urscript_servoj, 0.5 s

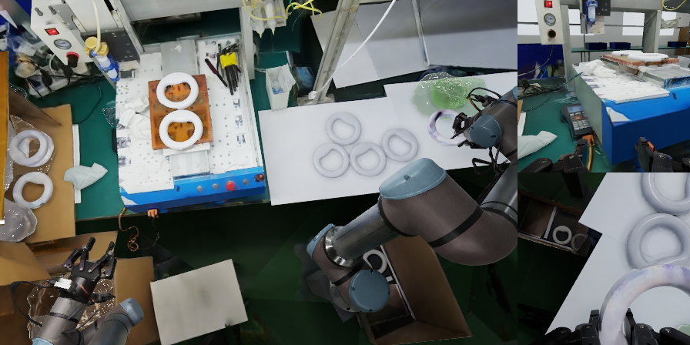R joints 10 -72 95 -112 -88 4, 241 -860 141, 2 2 -100, 99 12 2, 29. L joints 96 -69 141 -223 -134 -159, 496 307 185, 71 -62 -35, -66 -75 0, 56. Camera 197 -60 1220, 24 -14 -96, -49 -87 0
servoj([0.1763, -1.2550, 1.6629, -1.9582, -1.5437, 0.0676]) # right
rq_move(171) # right
servoj([1.6721, -1.2056, 2.4535, -3.8990, -2.3314, -2.7776]) # left
rq_move(93) # left

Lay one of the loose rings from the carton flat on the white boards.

servoj([0.1123, -1.0428, 1.6193, -2.1264, -1.5407, 0.1738]) # right
rq_move(255) # right
